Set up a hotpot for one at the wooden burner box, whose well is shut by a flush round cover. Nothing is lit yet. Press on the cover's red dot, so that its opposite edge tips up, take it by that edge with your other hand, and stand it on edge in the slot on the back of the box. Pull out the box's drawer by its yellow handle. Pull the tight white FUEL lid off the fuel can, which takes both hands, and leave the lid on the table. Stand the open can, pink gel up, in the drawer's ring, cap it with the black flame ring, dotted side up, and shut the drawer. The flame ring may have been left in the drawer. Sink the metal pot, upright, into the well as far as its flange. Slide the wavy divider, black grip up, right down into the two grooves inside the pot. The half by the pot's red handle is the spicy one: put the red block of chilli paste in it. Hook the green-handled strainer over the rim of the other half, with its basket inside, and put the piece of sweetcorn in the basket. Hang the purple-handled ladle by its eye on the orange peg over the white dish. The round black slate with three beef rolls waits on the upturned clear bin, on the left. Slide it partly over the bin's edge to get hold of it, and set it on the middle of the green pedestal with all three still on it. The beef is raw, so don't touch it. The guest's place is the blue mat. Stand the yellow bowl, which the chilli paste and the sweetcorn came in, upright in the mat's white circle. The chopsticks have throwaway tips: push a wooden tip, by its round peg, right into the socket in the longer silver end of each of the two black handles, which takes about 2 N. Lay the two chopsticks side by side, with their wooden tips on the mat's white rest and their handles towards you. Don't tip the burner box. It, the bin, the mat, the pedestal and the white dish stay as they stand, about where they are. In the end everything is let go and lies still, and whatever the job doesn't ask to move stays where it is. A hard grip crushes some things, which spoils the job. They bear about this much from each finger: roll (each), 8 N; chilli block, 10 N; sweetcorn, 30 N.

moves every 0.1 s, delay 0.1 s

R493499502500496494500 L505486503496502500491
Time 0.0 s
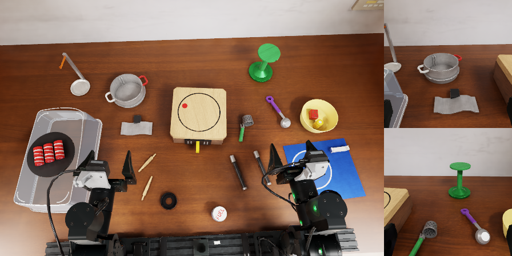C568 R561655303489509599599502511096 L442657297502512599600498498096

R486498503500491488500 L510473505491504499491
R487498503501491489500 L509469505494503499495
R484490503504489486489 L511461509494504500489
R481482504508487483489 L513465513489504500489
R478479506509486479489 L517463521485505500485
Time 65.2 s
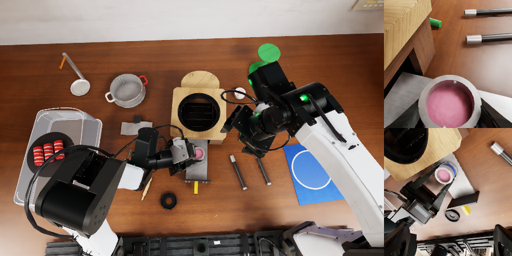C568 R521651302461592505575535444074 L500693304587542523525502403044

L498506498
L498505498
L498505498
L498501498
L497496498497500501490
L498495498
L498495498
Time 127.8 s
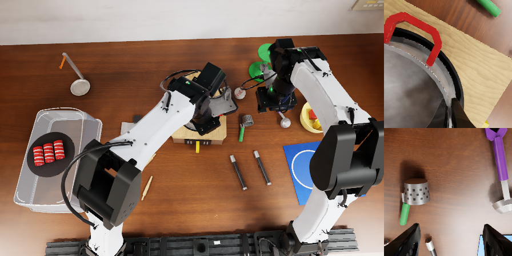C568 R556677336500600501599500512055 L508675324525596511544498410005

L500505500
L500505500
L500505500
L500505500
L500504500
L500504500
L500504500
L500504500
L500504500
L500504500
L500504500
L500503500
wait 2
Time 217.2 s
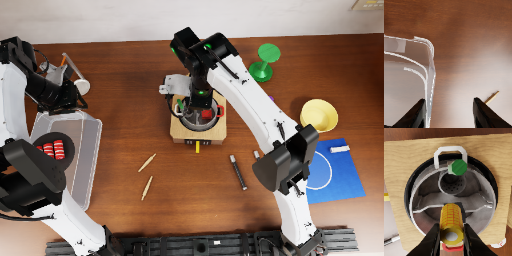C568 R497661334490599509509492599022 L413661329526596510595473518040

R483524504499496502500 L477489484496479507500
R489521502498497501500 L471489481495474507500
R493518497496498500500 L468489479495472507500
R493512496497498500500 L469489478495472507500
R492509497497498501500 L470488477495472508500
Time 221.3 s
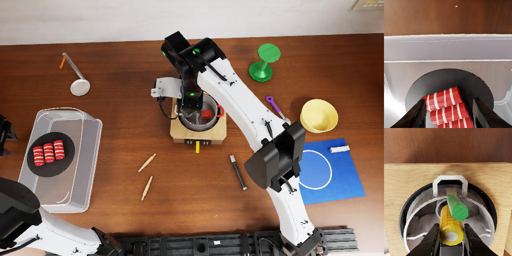C568 R492665336487599509504492600022 L376656299499600500502500600040

R504506502
R504506502
R504506502
R503505501
R502503501
R502502501
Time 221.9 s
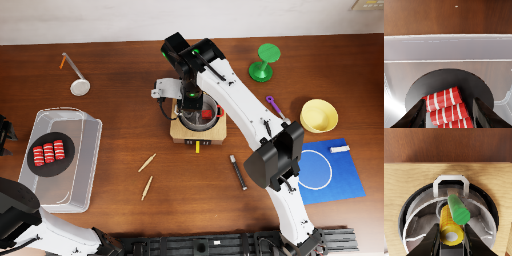C568 R492666336487599508504493600022 L376656299499600500502500600040

R501502501
hold
hold
hold
R500497500
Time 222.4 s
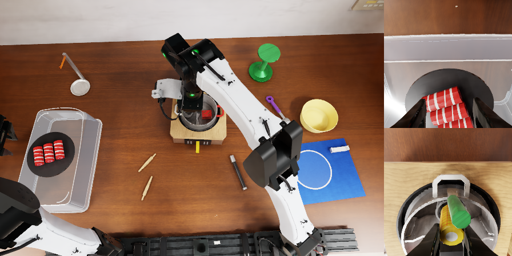C568 R492668336488599507504493600022 L376656299499600500502500600040

R500497500
R500497500
R500498500
R500498500
R500498500
R500498500
R500498500
R500498500
R500498500
R500498500
R500501499
R500504499499500499500
R501507499
R500509499498500498500
R500510499
R500512500
R500515501498500498500
R501515499497500497500
R501515499497500497500
R500514499497500498500
R500511500
R500509500
R500508499
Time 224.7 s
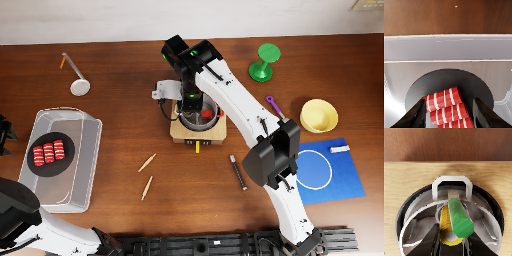C568 R492670336489599506504495600022 L376656299499600500502500600040

R500505500
hold
hold
hold
R500499500501500500514 L499509499500500499500
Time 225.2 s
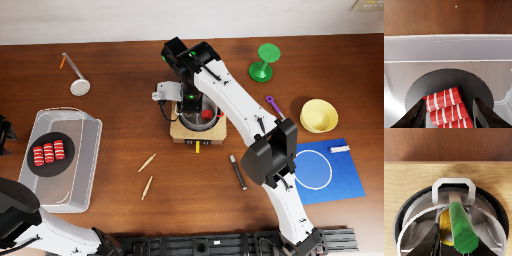C568 R492672336490599504504496600022 L376656299499600500502500600040

R500499500501500500507 L498519497499500498500
L496530496498500498500
L494537494498499498500
L494533493498499498500
L498527491497499497500
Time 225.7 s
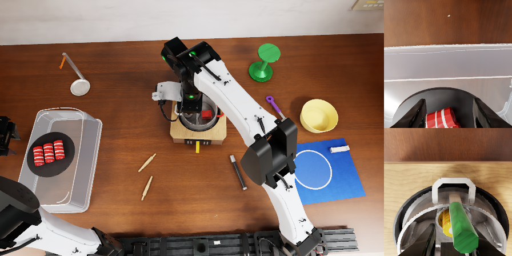C568 R492672336490599504504496600029 L373663302497600503503497600040

R502488498503500502500 L501521491497499497500
R503478497505500503500 L503518491497499497500
R504468496506500504500 L504516490497499497500
R503466498507500505500 L503514491497499497500
R501469501508500505500 L502510491498499498500
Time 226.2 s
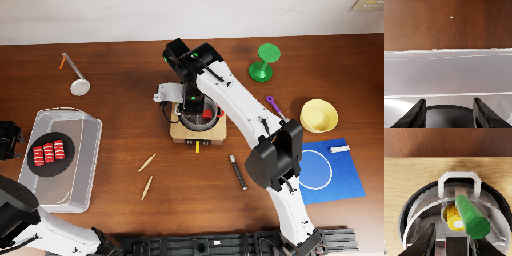C568 R493669334489599506504495600029 L373669301498600502503498600040

R501475501506500504500 L502508492498499498500
R501479501505500504500 L502507491498499498500
R501481501505500504500 L502506492498499498500
R501480501506500504500 L502506492498499498500
R501478501505500504500 L501504494
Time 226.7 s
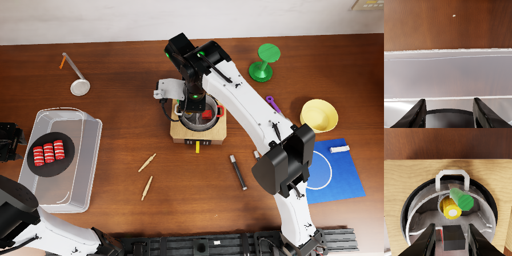C568 R493664335485598511504490599029 L373670301498600502503498600040

R502478501505500504500 L501502496
R501480502505500503500 L501501498
R501483501504500503500
R501486501503500502500
R501487501503500502500
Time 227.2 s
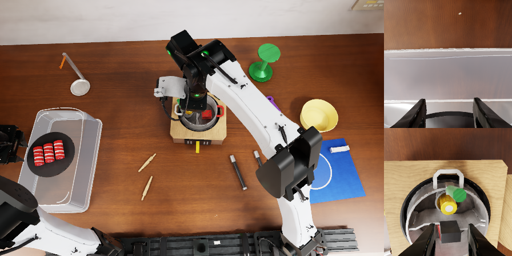C568 R493661335483598514505487599029 L373672299500600501502499600040

R501488500503500502500
R501488500503500502500
R501489500
R501493501
R500498501
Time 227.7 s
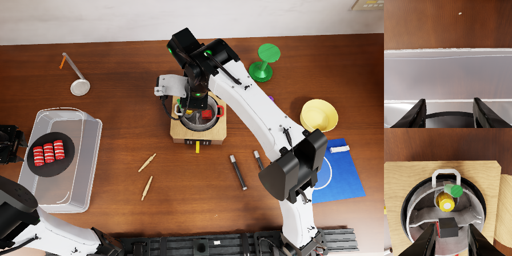C568 R493658335481597516505484599029 L373672299500600501502499600040

hold
hold
L508497501
L515494501
L519493502
L520492503
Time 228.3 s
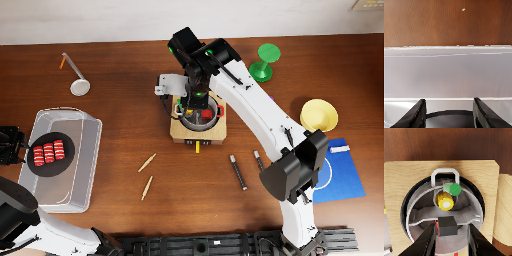C568 R493658335481597517505484599029 L375672298501600500502500600040

L522494505
L521495505
L515495505
L513494505502500502500
L513494505502500502500
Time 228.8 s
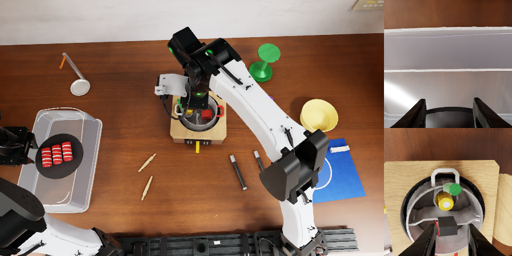C568 R493658335481597517505484599029 L381672298501600499502501600040

L514494505
L511494505
L510497504
L510499503
L512500503501499500500
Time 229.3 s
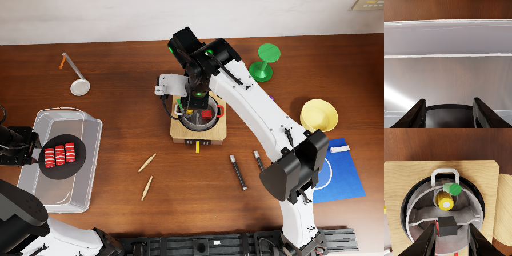C568 R493658335481597517505484599029 L384671298500600500502500600040

L512500503
L510500503
L508501503
L507500503
L507500503
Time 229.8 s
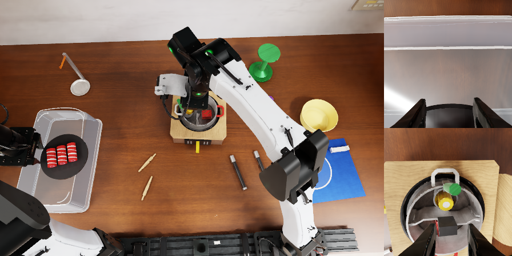C568 R493658335481597517505484599029 L385671298499600501501499600040

L506500503
L504500502
L502500501
hold
hold
